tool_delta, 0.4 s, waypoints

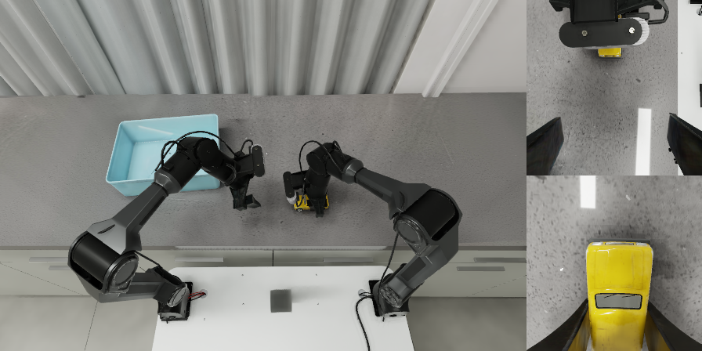R 132 762 408, 2 100 -2, -4 2 100, 41. L -37 642 383, 49 87 8, 8 5 -100, 85. Camera 781, -2 83 55, 100 2 0

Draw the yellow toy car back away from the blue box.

R500500500501499500527 L500501499500500501501
